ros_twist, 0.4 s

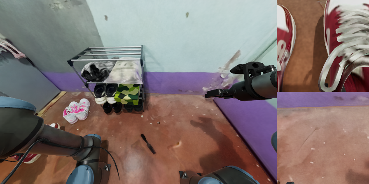R 371 -366 430, 51 0 -86, -1 -100 -1, 87. L 117 810 121, 47 1 -88, 2 -100 0, 13. Camera 77 8 762, 69 8 -72, 7 -100 -4

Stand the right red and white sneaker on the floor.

right_twist: {linear: {x: 0.000, y: 0.000, z: 0.000}, angular: {x: 0.00, y: 0.00, z: 0.00}}
right_gripper: {position: 0.087}
left_twist: {linear: {x: 0.001, y: 0.011, z: -0.117}, angular: {x: 0.00, y: 0.00, z: 0.00}}
left_gripper: {position: 0.001}
